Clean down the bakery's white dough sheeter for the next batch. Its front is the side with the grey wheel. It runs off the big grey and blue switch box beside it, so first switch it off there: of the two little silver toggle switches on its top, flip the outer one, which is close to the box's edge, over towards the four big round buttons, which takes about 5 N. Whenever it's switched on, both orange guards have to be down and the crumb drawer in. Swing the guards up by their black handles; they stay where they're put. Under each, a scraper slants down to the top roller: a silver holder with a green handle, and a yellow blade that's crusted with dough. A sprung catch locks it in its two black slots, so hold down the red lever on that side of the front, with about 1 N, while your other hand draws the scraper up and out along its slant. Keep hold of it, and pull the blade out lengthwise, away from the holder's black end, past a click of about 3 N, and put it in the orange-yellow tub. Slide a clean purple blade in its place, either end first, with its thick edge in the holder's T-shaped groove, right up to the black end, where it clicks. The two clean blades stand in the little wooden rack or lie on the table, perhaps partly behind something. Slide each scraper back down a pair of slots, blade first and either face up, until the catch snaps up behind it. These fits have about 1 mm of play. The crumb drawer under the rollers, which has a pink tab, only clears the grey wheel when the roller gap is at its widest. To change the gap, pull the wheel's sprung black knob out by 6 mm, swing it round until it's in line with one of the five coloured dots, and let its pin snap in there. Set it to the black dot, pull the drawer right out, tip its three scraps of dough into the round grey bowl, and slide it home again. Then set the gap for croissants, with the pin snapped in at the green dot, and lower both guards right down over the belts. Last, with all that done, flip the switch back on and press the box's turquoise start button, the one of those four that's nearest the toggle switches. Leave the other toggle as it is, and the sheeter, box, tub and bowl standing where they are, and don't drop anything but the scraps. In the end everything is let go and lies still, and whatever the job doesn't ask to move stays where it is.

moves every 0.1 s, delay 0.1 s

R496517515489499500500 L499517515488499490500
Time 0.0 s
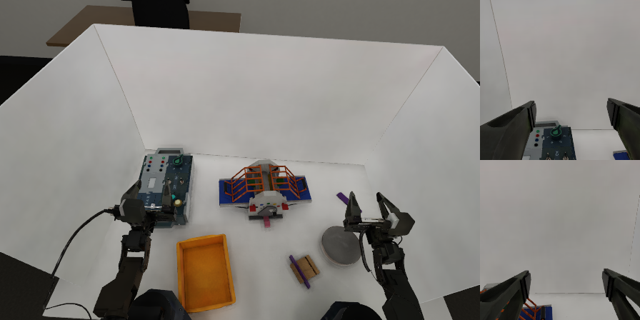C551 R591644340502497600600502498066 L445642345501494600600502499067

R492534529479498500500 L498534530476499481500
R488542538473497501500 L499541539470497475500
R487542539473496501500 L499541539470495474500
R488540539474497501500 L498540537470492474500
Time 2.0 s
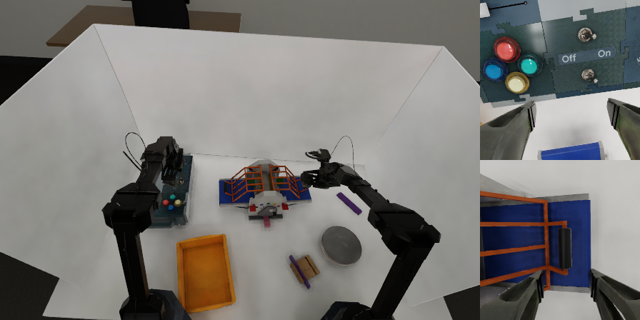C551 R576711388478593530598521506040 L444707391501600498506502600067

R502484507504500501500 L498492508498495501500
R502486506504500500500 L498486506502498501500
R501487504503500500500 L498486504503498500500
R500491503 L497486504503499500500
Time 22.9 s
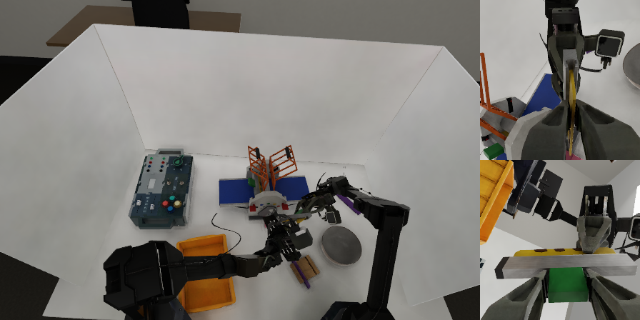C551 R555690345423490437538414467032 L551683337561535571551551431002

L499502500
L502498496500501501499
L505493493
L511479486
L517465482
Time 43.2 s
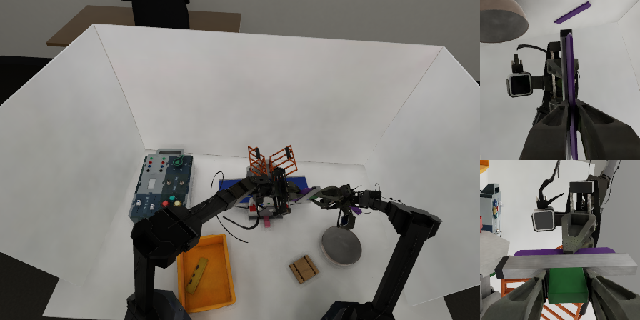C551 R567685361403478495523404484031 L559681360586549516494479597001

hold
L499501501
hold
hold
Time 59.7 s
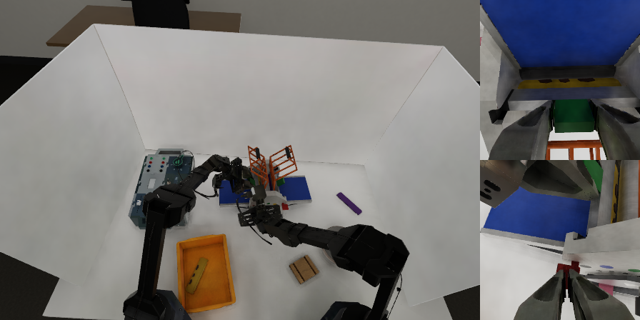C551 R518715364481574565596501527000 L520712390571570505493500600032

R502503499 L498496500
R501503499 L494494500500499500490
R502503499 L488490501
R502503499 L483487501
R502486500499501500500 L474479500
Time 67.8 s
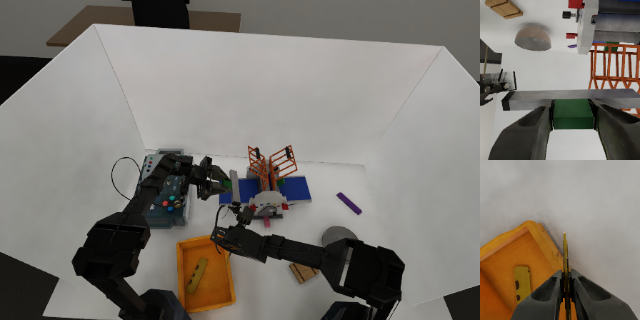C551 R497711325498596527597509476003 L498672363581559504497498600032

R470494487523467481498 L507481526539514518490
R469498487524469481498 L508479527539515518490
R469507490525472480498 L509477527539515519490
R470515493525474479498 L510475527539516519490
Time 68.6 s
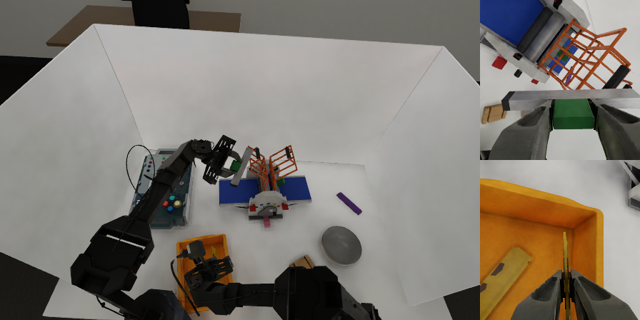C551 R484724319510575565590465526003 L504662376561572532545435561032

R494530502502500502498 L516472529537519521490
R494530502501500503498 L518475530536519522490
R494516502501500503498 L521476530535519522490
R494504502501500503497 L522477529534520523490
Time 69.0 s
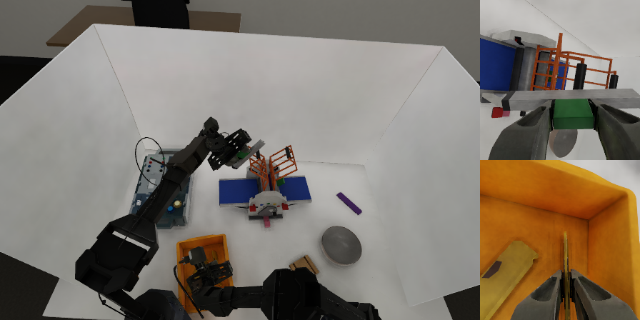C551 R483736319510574566590464526003 L511654384554569549574434513032

R495498501501500503497 L524478529534520524490
R496497500 L527479529534520524490
R497497500 L530480528533520524490
R497498500 L532479526533520524490
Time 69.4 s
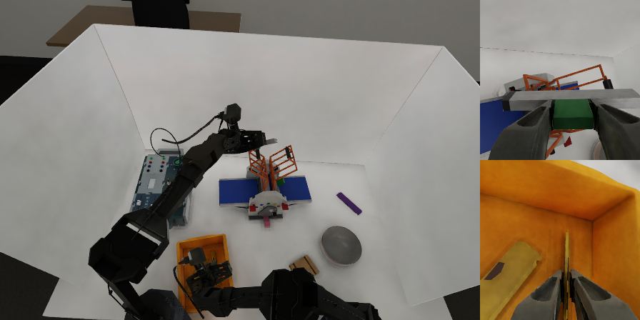C551 R483736319509574567590465527003 L518651391550564559586455476032

R498497500 L531480527533519525490
R498498501 L530479527533518525490
R499498501 L520483520523512516490
R498497500 L510486512513505507490
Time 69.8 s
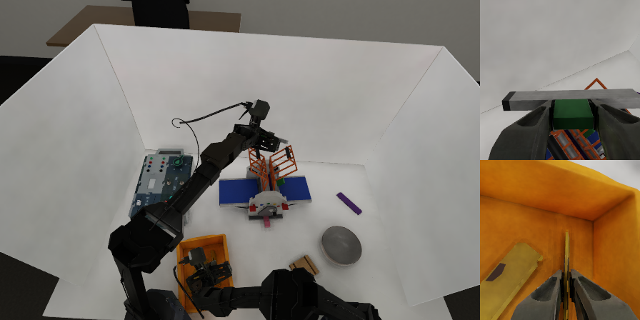C551 R483736319509574567590466526003 L529648398548556568583495445032

R499498500 L504488508507502502490
L502487507506501500490
R499498501 L502487506506501500490
R499498500 L502488506505501500490
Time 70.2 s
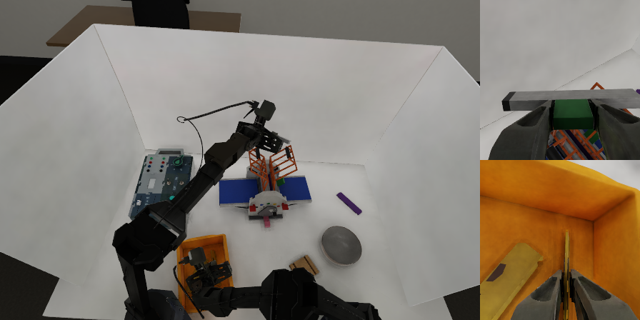C551 R483736319509574567590466526003 L530647398548554569583498444032

R499498500 L502491504504501500490
R499498500 L501495503
R499498501 L500497502
L500499501
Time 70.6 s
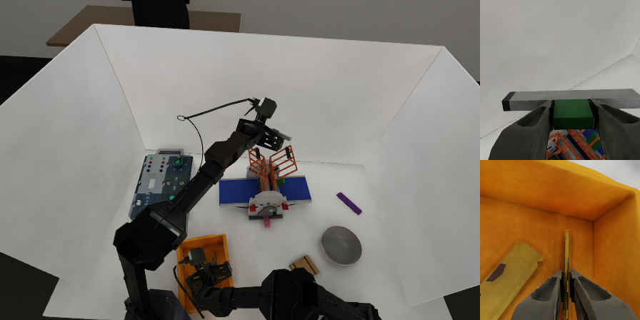C551 R483736319509574567590466526003 L530645400548552571583500444032

hold
hold
R499499499500500500522
R500499500500500500522
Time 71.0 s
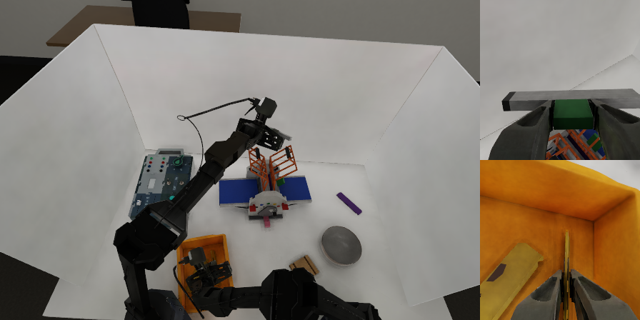C551 R482736319508574567590466526006 L531645400548551571583500444032

R500499500500500500515
hold
hold
hold
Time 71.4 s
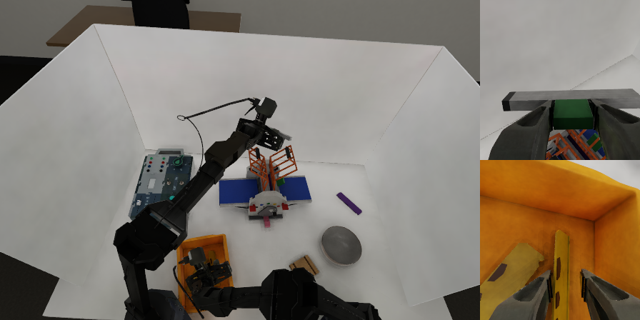C551 R482736319508574566590466526023 L531645400548551571583500444032

hold
R500481500
R500463501
R506452507500503500500
R512452512499505500500
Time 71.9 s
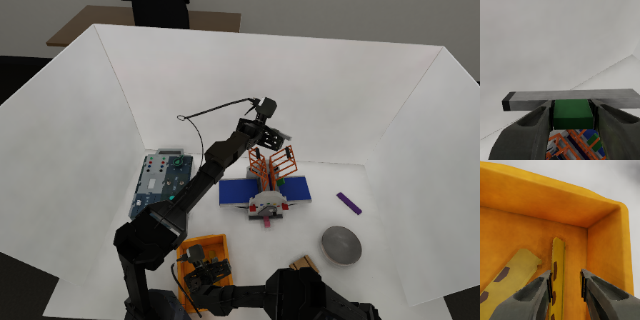C551 R481726320508574567591467526023 L531645400548551571583500444032

R539464523496515501500
R564477532494523502500
R581487535492530502500
R587494532492533503500
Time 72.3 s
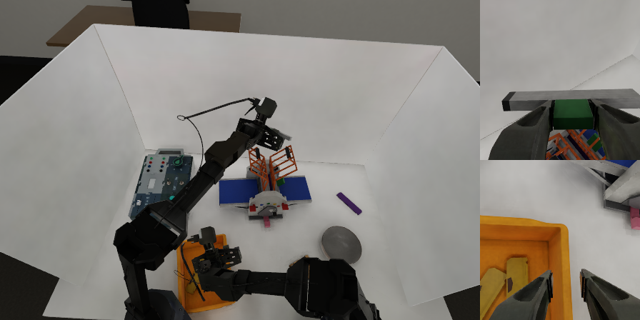C551 R494715327517578561595471511023 L531645400548551571583500444032

R588497528492535504500
R589499525493536505500
R588501523494538506500
R586503522494540507500
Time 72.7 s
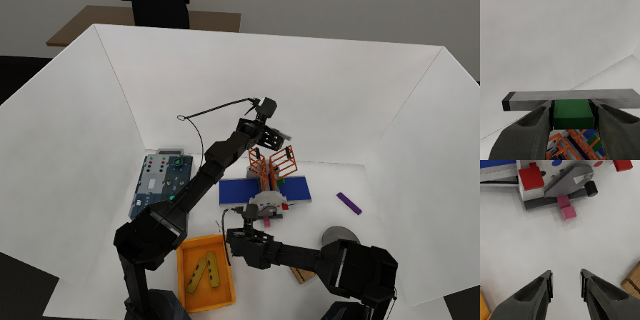C551 R528711338534585541592480466023 L531645400548551571583500444032

R581505520494541507500
R577507519495542507500
R572508518496542507522
R569509518497541507522
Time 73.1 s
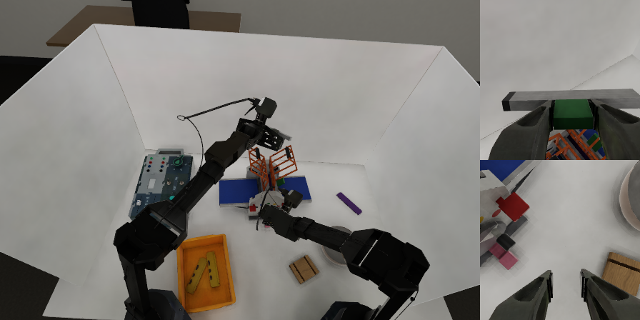C551 R555710346539590518565487426033 L531645400548551571583500444032

R566510519498541508512
R563511521499541508500
R560512525500542508500
R560516526500542508500
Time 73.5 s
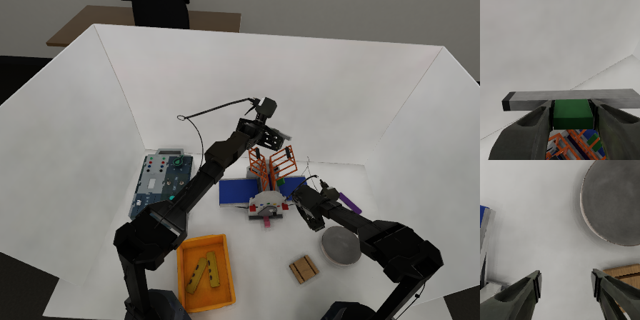C551 R578711354533594501522493403045 L531645400548551571583500443032

R560520529500542509500
R561524532500542510500
R560528536501542510500
R560530540503542510500
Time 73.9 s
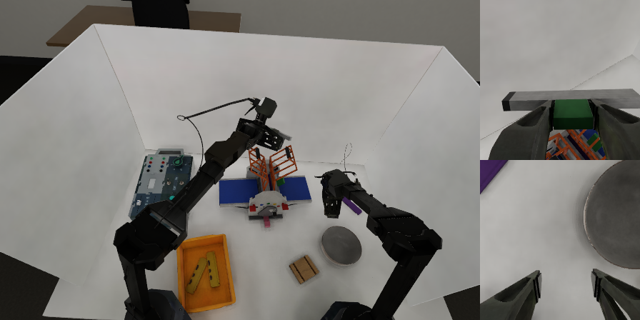C551 R600716365519598490471496404045 L531645400548551571583500443032

R560532543504540511500
R559534545505538511500
R554534545506535511500
R549533545507532510500
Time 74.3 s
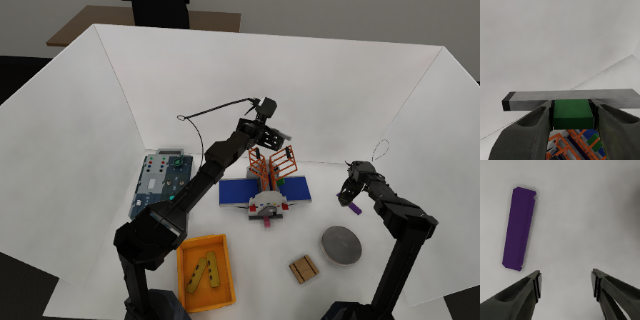C551 R621725381502600494431497428045 L531645400548551571583500443032

R528524529504519507500
R512515512501508504500
R501509502
R497509499
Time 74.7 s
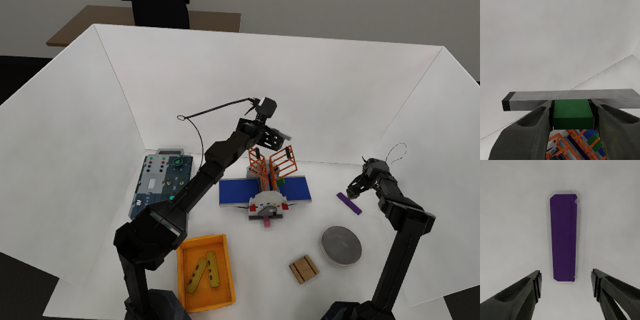C551 R630729388496600499420496440045 L531645400548551571583500443032

R497509498
R498509499
R498507499
R498503500
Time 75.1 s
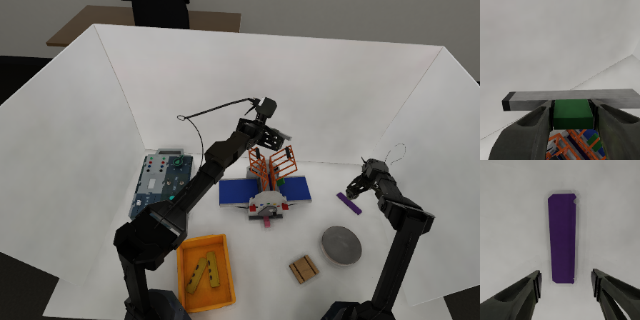C551 R630731388496600498420495441045 L531645400548551571583500443032

R498501500
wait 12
R501511500
R502521500
R502530499
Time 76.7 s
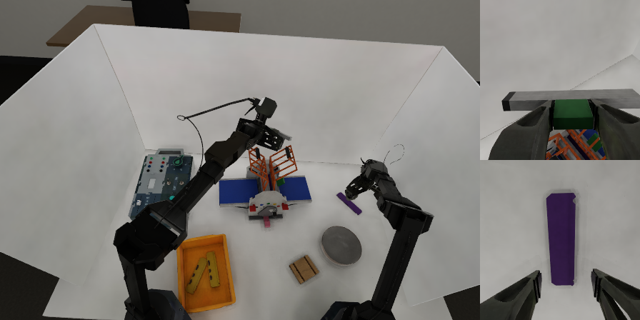C551 R629734388495600498420495441045 L531645400548551571583500443032

R502530498
R503523498
R502515497
R502510497
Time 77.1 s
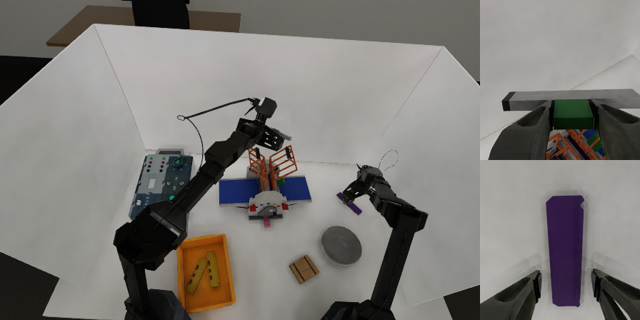C551 R629742388496600498419495441045 L531645400548551571583500443032

R503509498
R502506498
R502503497
R502503497
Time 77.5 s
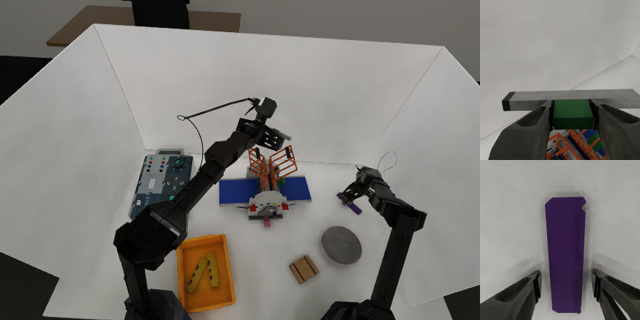C551 R629743388496600498419495441045 L531645400548551571583500443032

R502504497
R502504498
R503504497
R502504497
R502504497
R502503497
R502503498
R502504497
R502504498
R502503498
R502503497
R502503498500500500460
R502504497500500500460
R501503496499500500469
R501503497499500500470
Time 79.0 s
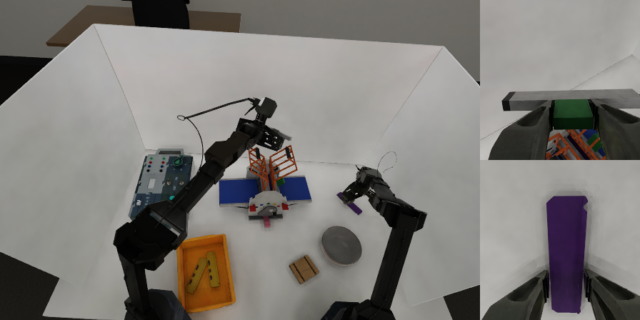C551 R630743389496600499419496441030 L531645400548551571583500443032

R500503496499500500470
R501503496499500500470
R501491497 L516502471491501492490
R499480497 L533505441482502485490
R496471498 L541508424475502480490
R495461502501501501490 L541509421472501478490
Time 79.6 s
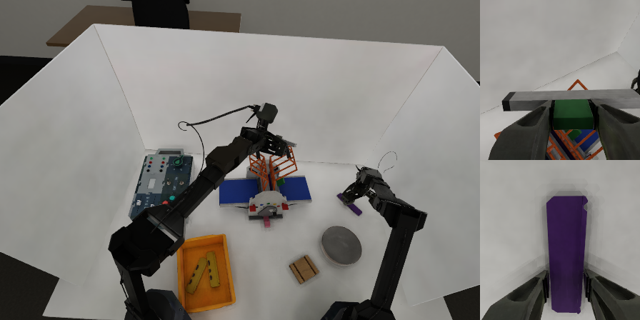C551 R629741387495600496419494441030 L538647385556556561581479445032

R484460506503506504490 L534515432468496478490
R474463507504510506490 L529519442465493479490
R465467507504512508490 L524523451463491481490
R461469507504512509490 L521524457463490483490
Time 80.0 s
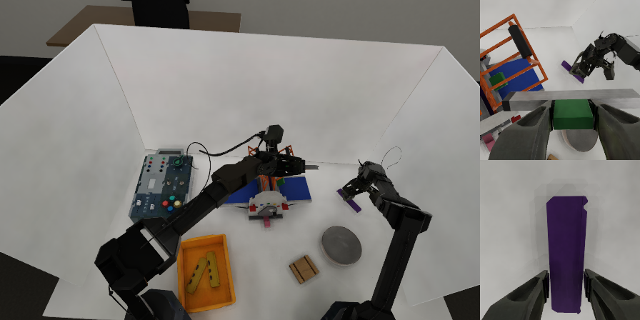C551 R624733388489599498415490448030 L548653366566562543575444466032

R461471506503513509490 L516526463463488485490
R461471506502513509490 L513527467463487486490
R462471505502513510490 L510531473462485489490
R461471504502512510490 L508535477461484491490
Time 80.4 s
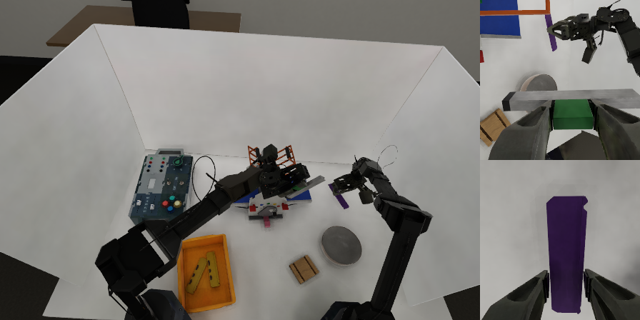C551 R609726389477597503409479465030 L553662352572565524563424516032

R462471504501512510490 L508540481462484493490
R462471505501512511490 L507543485462483494490
R461471504500512511490 L506546490461481495490
R461470504500512511490 L506548494461480496490
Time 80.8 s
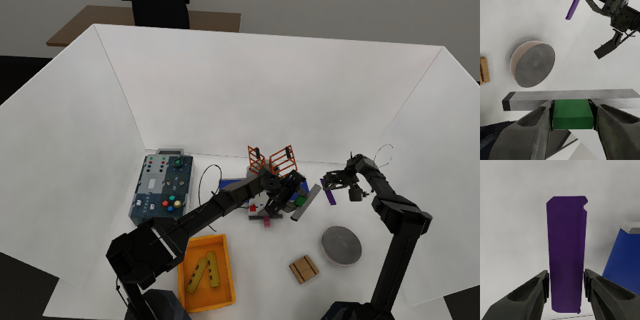C551 R597719391466594507408468479030 L556675347573567509549438561032

R461470503499511511490 L504550499462479497490
R461470502499511511490 L503551502462479498490
R461470501498511512490 L504553503462478498490
R462470501498510512490 L504554503462478499490
